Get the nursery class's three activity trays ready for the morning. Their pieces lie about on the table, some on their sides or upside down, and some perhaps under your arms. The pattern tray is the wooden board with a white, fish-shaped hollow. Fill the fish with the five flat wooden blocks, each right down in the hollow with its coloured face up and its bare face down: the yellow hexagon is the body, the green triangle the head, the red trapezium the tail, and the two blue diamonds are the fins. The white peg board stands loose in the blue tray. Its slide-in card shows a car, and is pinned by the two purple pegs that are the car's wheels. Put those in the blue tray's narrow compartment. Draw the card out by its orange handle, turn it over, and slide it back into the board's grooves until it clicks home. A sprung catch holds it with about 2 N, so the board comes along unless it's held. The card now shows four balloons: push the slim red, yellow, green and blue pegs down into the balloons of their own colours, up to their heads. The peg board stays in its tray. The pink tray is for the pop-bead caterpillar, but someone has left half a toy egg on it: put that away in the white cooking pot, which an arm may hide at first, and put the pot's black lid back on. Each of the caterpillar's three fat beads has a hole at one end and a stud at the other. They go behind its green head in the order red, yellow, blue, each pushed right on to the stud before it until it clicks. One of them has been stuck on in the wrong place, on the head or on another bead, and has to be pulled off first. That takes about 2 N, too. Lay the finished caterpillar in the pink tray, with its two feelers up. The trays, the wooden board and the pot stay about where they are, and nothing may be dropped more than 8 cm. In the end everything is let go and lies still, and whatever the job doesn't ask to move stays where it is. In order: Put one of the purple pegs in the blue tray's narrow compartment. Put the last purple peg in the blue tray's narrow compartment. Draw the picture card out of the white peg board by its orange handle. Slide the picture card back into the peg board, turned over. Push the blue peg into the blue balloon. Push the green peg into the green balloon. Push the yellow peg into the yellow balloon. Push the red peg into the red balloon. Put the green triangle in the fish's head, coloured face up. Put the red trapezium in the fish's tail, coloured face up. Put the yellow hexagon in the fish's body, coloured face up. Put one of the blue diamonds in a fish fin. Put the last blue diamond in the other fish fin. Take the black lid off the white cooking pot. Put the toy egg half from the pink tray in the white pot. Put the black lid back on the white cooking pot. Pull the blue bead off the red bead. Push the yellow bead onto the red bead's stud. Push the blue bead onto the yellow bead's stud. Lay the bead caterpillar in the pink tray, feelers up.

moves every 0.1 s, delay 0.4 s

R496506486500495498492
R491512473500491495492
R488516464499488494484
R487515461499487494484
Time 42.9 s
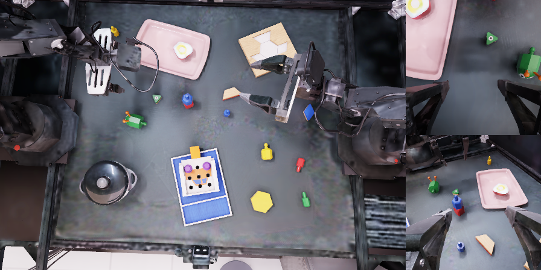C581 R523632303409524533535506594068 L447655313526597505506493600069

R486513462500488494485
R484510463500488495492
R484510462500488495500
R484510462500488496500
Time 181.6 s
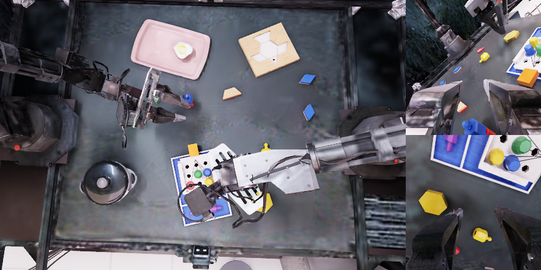C581 R520653246500599490449509585040 L490646286593520470536440571028

R515503508497523497500
R514502508497523497500
R515503508497522496500
R514503508497523496500
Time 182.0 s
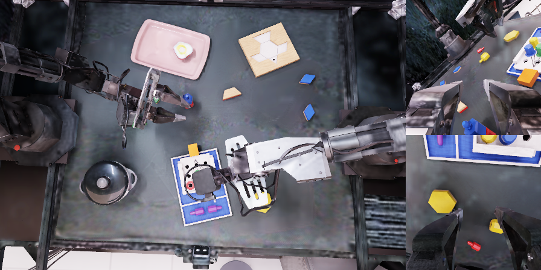C581 R526654247501599486475514596040 L490646286593520470536440571028

R515503508497523496500
R515503507497522496500
R515504508497522496500
R515505508497523495500
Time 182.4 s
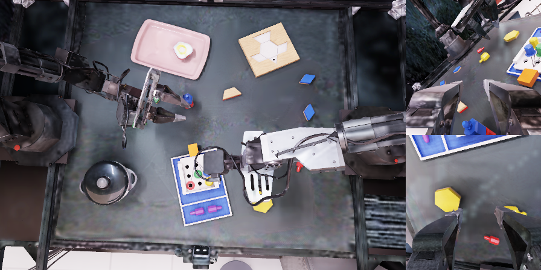C581 R532655249501598482503518598040 L490646286593520470536440571028

R514504508497523495500
R514504508498522495500
R514504508498522495500
R514504507497522495500
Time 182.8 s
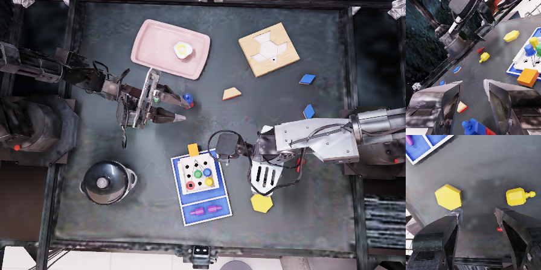C581 R537655250500598479530520593040 L490646286593520470536440571028

R514504507497523496500
R515505508497523495500
R515505508497523495500
R515506508498523495500
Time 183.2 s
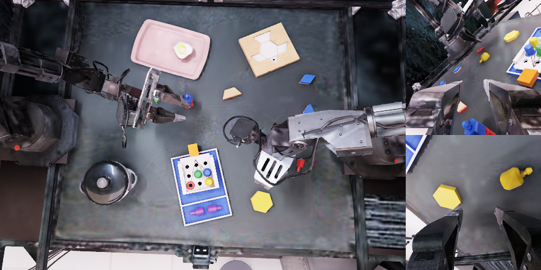C581 R543656251499597476555521581040 L490646286593520470536440571028

R515506508498522495500
R515506507497522495500
R515506507497522495500
R515506507497523495500
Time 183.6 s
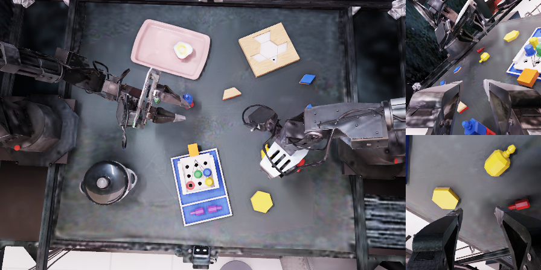C581 R548656253497596473577520561040 L490646286593520470536440571028

R515507507497523494500
R516509507497522494500
R517509508497522494500
R518510508497522494500
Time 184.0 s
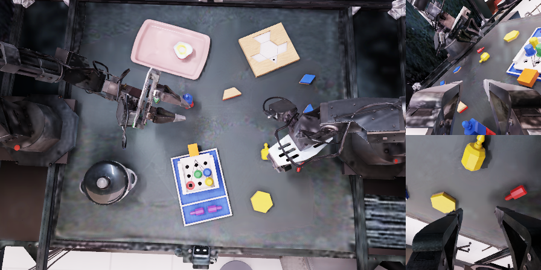C581 R554657254494595471591518538040 L490646286593520470536440571028

R518511508497523493500
R518512507496521493500
R517512506497518493500
R514510506498515494500
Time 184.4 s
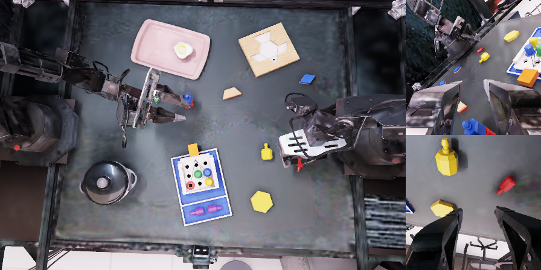C581 R559658255490595470598513511040 L490646286593520470536440571028

R510509504498509495500
R508508504498508496500
R508508504499508496500
R509508504499509496500
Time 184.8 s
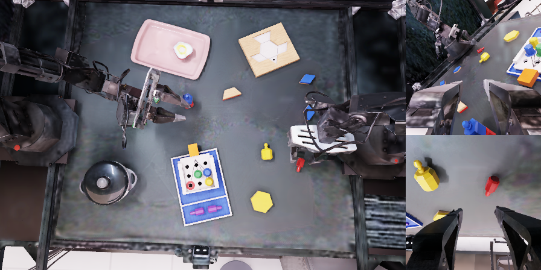C581 R565661257488594469599508487040 L490646286593520470536440571028

R509509504498509495500
R510509505498509495500
R508508504499507495500
R506507503499504496500
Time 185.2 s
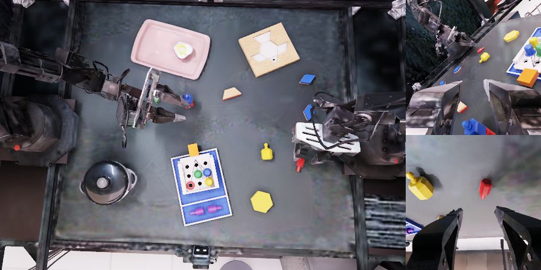C581 R567662257487594468597506477040 L490646286593520470536440571028

R505506501500502497500
R503505502
R503505502
R503505501499500497500
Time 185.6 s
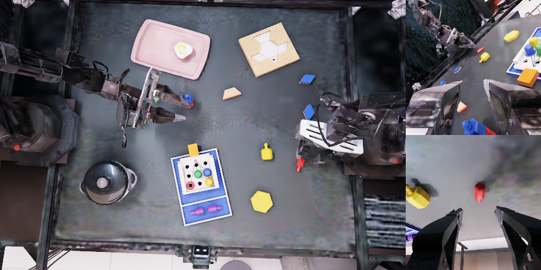C581 R569663258487594468595503469040 L490646286593520470536440571028

R503504501
R502503501
R501502501
hold
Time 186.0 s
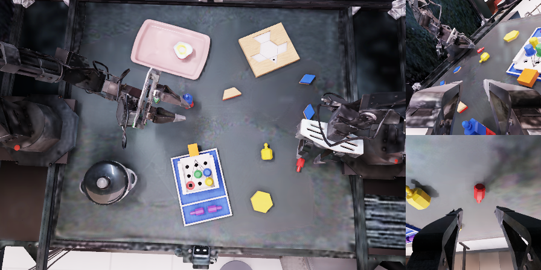C581 R569663258487594468595503468040 L490646286593520470536440571028

hold
hold
hold
R499514497
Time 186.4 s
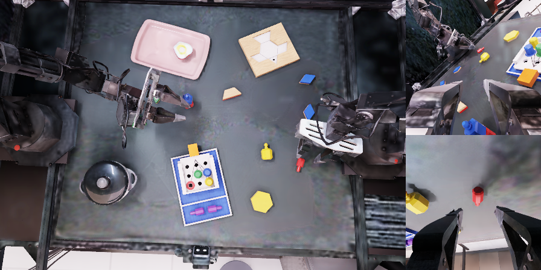C581 R570664259488594468595501468040 L490646286593520470536440571028

R499529494501501500500
R499528494
R500519494
R500508497
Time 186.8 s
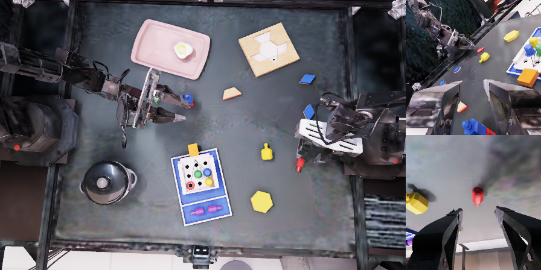C581 R570665258488594467595500468040 L490646286593520470536440571029

R501503497
R500501498
R500500498
R500500498
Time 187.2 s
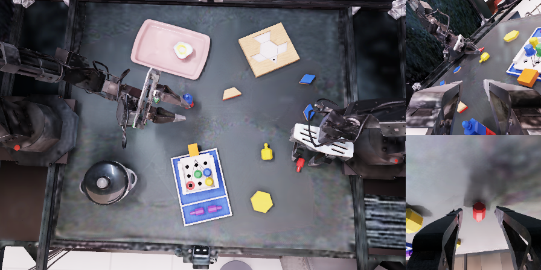C581 R569673257488594468594500466040 L490646286593520470536440571029

R500500498
R501500498500499500492
R501500499500499500492
R500500500500500500484
R500500499500500500484
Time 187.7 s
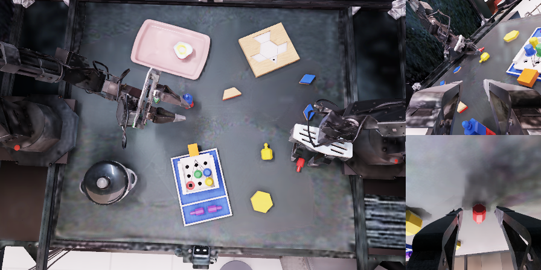C581 R569673257488594468594500466040 L490646286593520470536440571029

R500500499500500500484
R500500500500500500487
R500500500500500500489
R500500500500500500493
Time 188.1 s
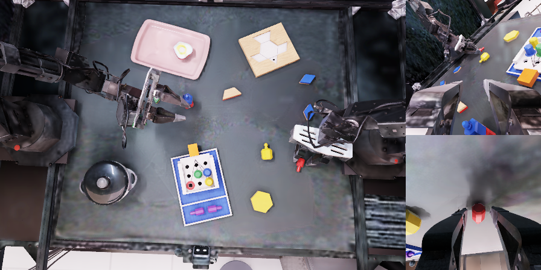C581 R569673257488594468594500467025 L490646286593520470536440571029

R500500500500500500493
R497485500501498501493
R495469500502496503490
R486461498505490508490
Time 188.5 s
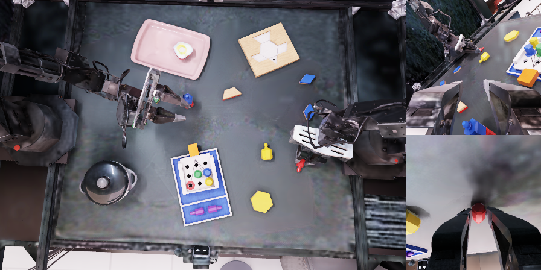C581 R569673257488594468594501467016 L490646286593520470536440571029

R479463497508486511490
R474468496511483510490
R471470496512482509490
R468474495513482506490
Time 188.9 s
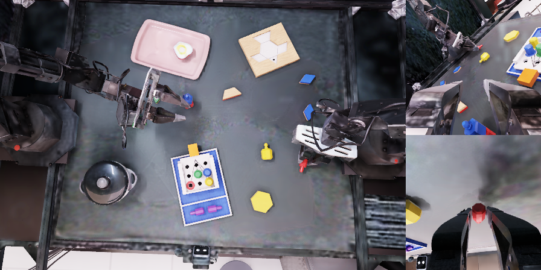C581 R569668256488594469595502470016 L490646286593520470536440571029

R467478495514483505490
R466483494515483503490
R466485494516484503490
R465487494517485503490
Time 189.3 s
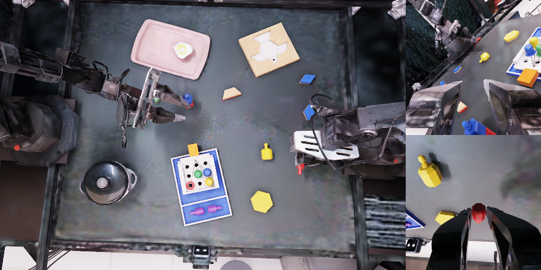C581 R562658255485596478599513490016 L490646286593520470536440571029

R463487495518486504490
R462487493518486505490
R461487493518487506490
R461487493519488507490
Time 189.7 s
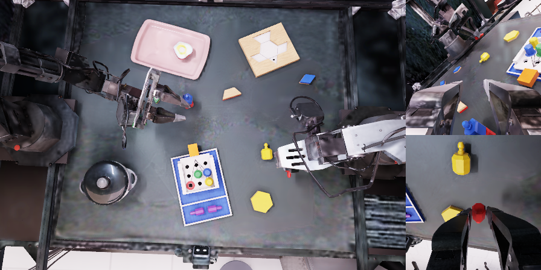C581 R553654253487599493598514513016 L490646286593520470536440571029

R461487493519489508490
R461485492519490509490
R460484492519490510490
R460484493519491511490
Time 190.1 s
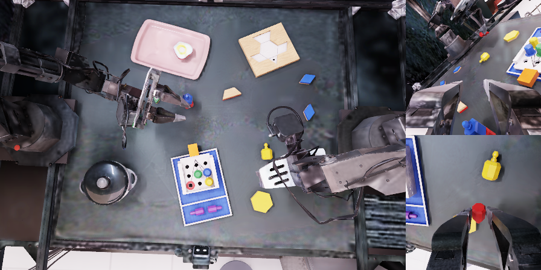C581 R542653252484598513594511531016 L490646286593520470536440571029

R460483492519492512490
R460483492519493513490
R461482492519493513490
R460482491518494514490
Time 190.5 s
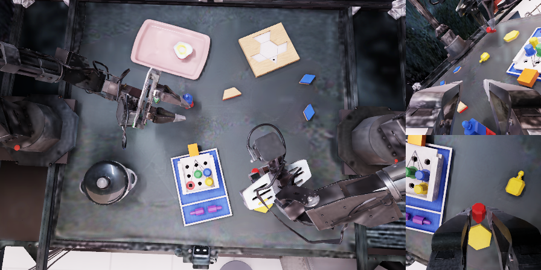C581 R531651249475591532589508545016 L490646286593520470536440571029

R460480491518494515490
R460482490518494516490
R460482490518494516490
R459487490518495516490
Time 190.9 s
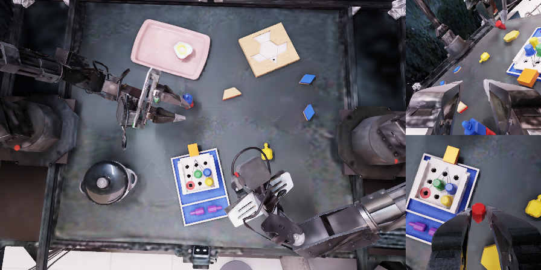C581 R519649247462578550584506555016 L490646286593520470536440571029

R458492489518495516490
R461501491515496513490
R466506492512497510490
R473507494509498508490
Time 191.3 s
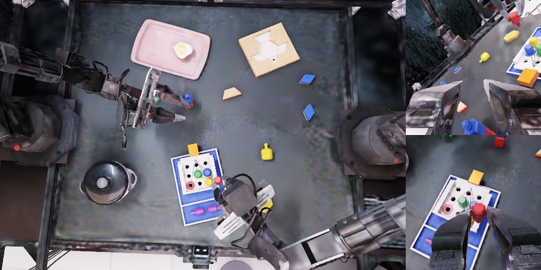C581 R507647245449559563579504561016 L490646286593520470536440571029

R477502495507498507490
R481496496504499506490
R487496497501500506490
R491495499500500505490
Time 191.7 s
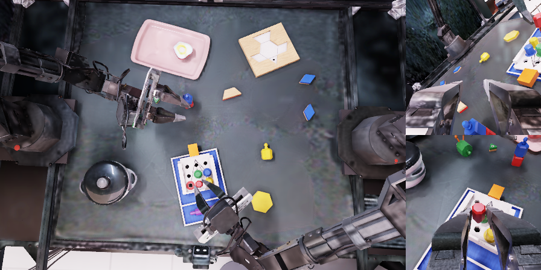C581 R496653243441541569576499565016 L490646286593520470536440571029

R493495500499500505490
R493493499499500505490
R494496500499501504490
R494495500499501504490
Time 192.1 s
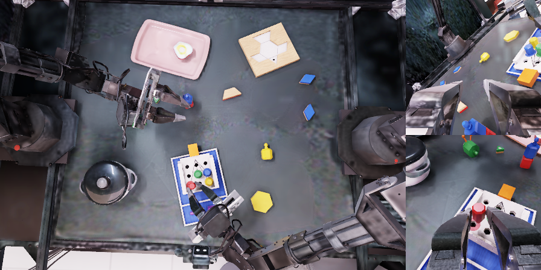C581 R492658242439536571575496566016 L490646286593520470536440571029

R493494500499500504490
R493492499499500504490
R494491498498500504490
R495491500498501503490
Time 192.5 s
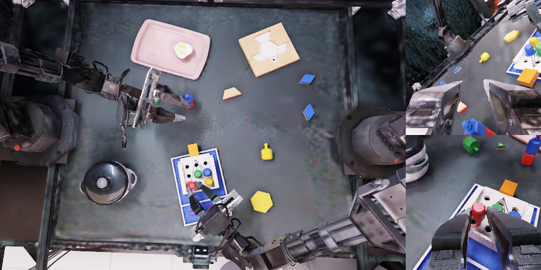C581 R492661242439535571575496566016 L490646286593520470536440571029

R495492500498501503490
R495491500498501503490
R495491500498500503490
R495491499498500503490
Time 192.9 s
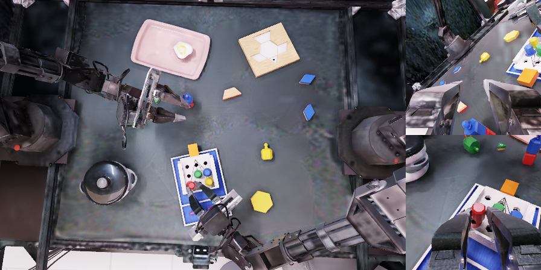C581 R492662242438534571575497566016 L490646286593520470536440571029

R496492500
R497492499
R498493501
R498494502
R499494500
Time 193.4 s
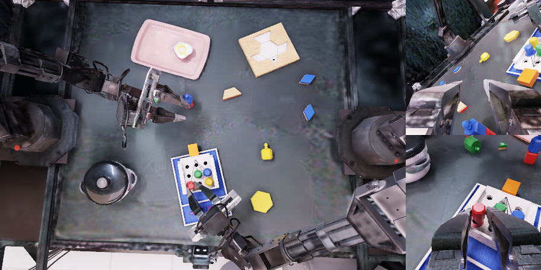C581 R491662242438534570575498567016 L490646286593520470536440571029

R499495500
R500497500
hold
hold
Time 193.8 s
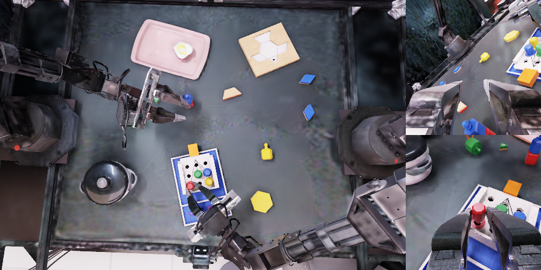C581 R491661242438534570575500567016 L490646286593520470536440571029

hold
hold
hold
R500503500
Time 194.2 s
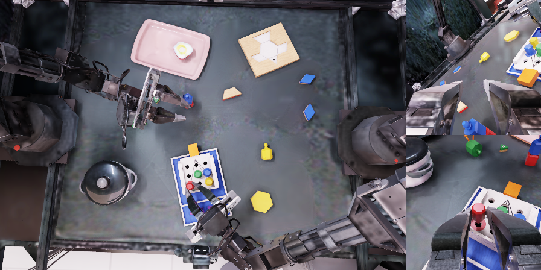C581 R491660242437534570575500567016 L490646286593520470536440571029

R500504500
R500508500
R500510500
R500511500
R500512500
R501515500
R501517501
R500516500
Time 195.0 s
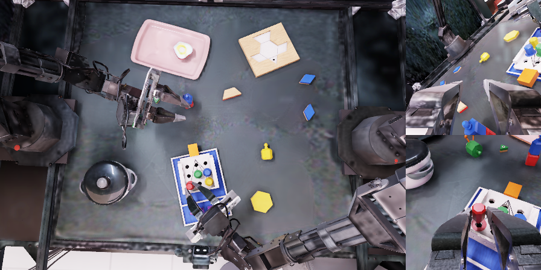C581 R490660241437534570575502566016 L490646286593520470536440571029

R501513501
R501510501
R501510501
R501510501
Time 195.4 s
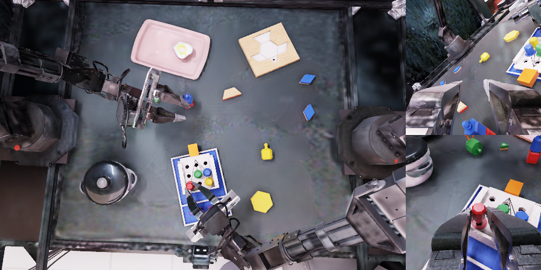C581 R490662241437534570575502566016 L490646286593520470536440571029

R501510501
R501507501
R500504500
R500502500
hold
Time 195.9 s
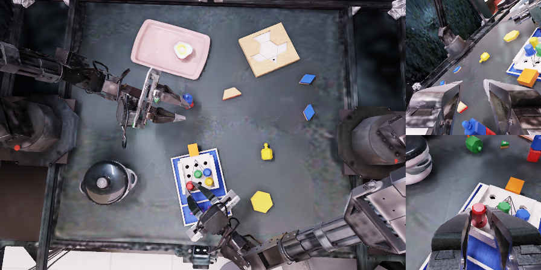C581 R490663241437534570575501567016 L490646286593520470536440571029

hold
hold
hold
hold
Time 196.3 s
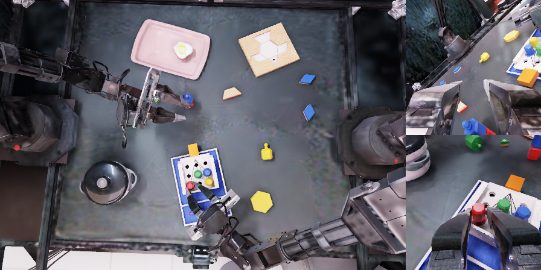C581 R491664242437534570575500567016 L490646286593520470536440571029

R500500501500500500514
R500500500500500500508
R500500501500500500505
hold
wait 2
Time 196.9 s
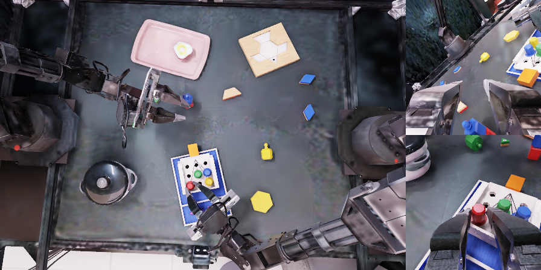C581 R490664242437534570575500567022 L490646286593520470536440571029

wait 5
R503492496 L494495513500495501500
R506484492500500498500 L487491526499491501500
R509477489 L482487537499488501500
R507478488 L485491529499491501500
R502481495497500496522 L485491527499491501500
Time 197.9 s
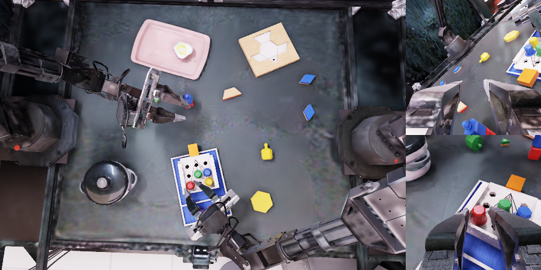C581 R490664242437534570575500567024 L490646286593521470536440571029

R497483506496501491522 L483491530499490502500
R493481513494502489513 L480489536499488502500
R492484513494503493500 L485493528499490501500
R492486514494502494500 L484494526499491501500
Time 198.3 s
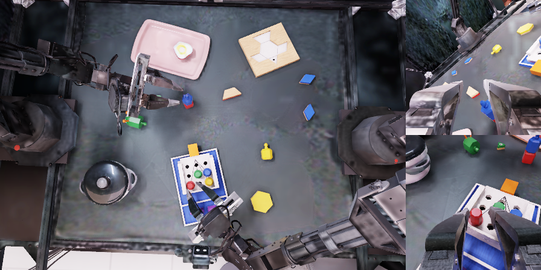C581 R492660241439536571575498566028 L486642296596521481528440575029

R492488512494500492500 L483491529499490501500
R490486513493499490500 L480489537500488501500
R492488510494500493500 L485493527500491501500
R491489511494500494500 L485493527500491501500
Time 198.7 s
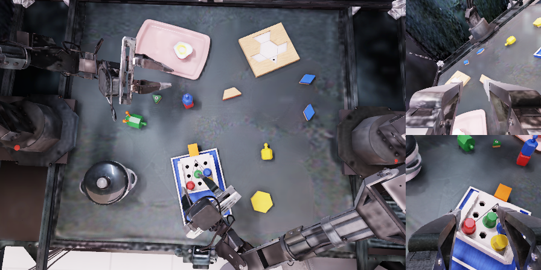C581 R492657245446546571576491564045 L481639307597522492520441578029

R491491512493498492500 L483491529499490500500
R489490513492497491500 L480489536500487500500
R491490510493498495500 L485492528500490500500
R490491512494498495500 L486491529500491500500
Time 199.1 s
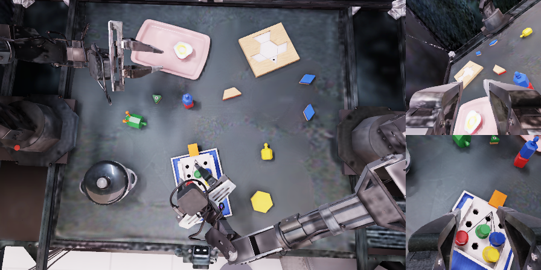C581 R490656251452556568575484565045 L475635317597522503511441580029

R490492511493496493500 L485490533500490501500
R488492513491495492500 L481486540501488500500
R490491511493497496500 L486489530501491500500
R489491512493496497500 L487489530501491500500
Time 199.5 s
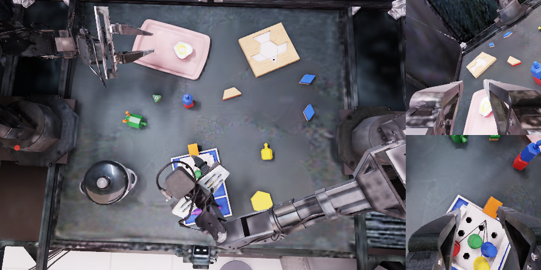C581 R488656256458565563571480567045 L470632326596522515501441581029

R489491512492494496500 L486487534502490500500
R487491514491492495500 L482484540502489499500
R489491512493495497500 L485488531502491499500
R486490518491493497500 L492492518501495499500
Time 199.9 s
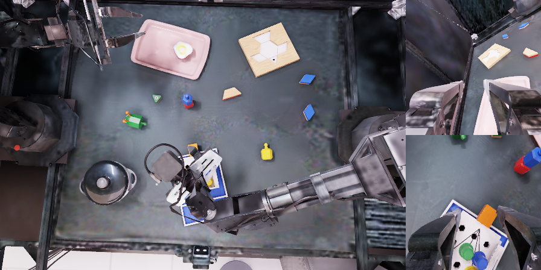C581 R486657262463574557566477572045 L464629336594523525493441580029

R483491523488489495500 L498496508
R479491529486485497500 L500496506
R478491536486485499500 L500497505
R477490536487484502500 L500496505
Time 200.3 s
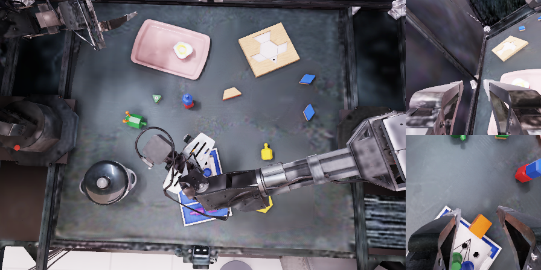C581 R484658267466581548558477579045 L460626346591522535485440578029

R476489534488483505500 L500498505
R481490520492489505500 L499499503
R481495520494490507500 L500499502
R480498521495488507500
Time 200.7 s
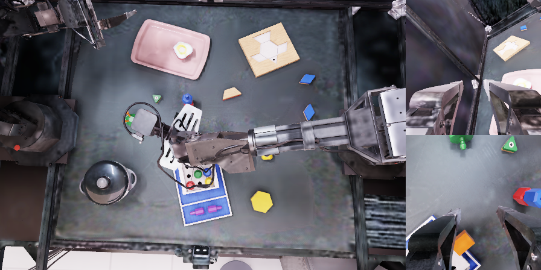C581 R480659279467590530539485591045 L460625347591522535484440578029

R481501522495488507500
R482502525496492507500
R484502520497495506500
R485503514497496505500
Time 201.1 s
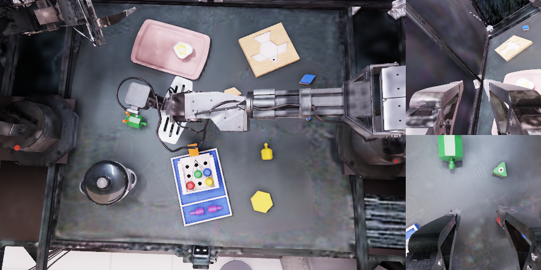C581 R475659289460590516524493597045 L459625348591521536483440578029

R486502509498496505500
R488499507498497505500
R488498507499498505500
R490498507499499504500
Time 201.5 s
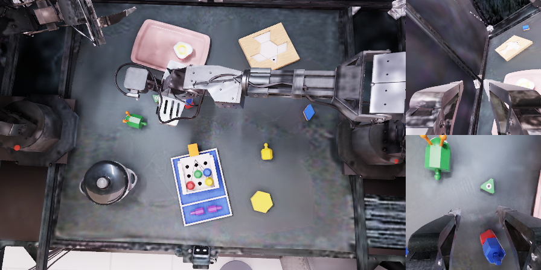C581 R472661298455589509514498599045 L459624348591521536483440578029

R490498505499499503500
R490497504499498504500
R491498504499498503500
R491497505499499503500
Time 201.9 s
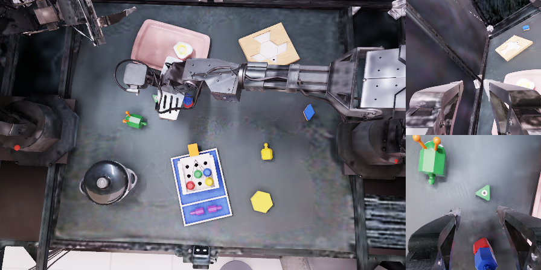C581 R470663300453588506511499599045 L459624348591521536483440578029

R492496504499500504500
R493495501500499503500
R493495499
R494495498
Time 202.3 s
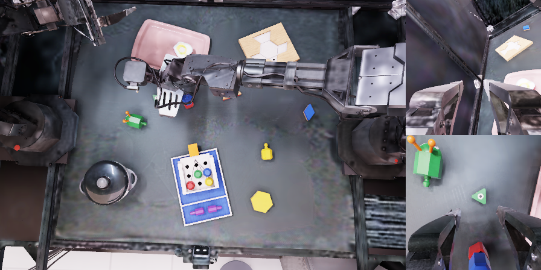C581 R469664302452588505509500600045 L459624348591521536483440578029

R494495498
R494494498
R494495498
R496497499
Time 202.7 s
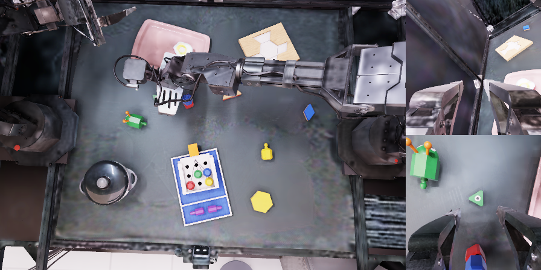C581 R468664303452587505509499600045 L459624348591521536483440578029

R498499499
hold
hold
hold
hold
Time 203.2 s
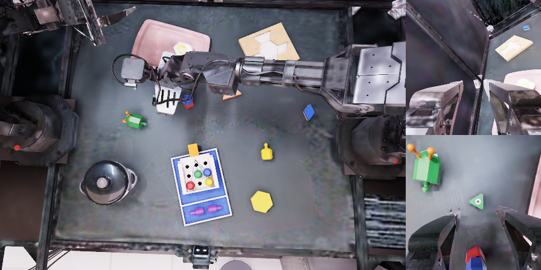C581 R467663303450587504508500600045 L459624348591521536483440578029

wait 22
R496514500
R492529498
R492523498
R493513499
R494507497
R494504497
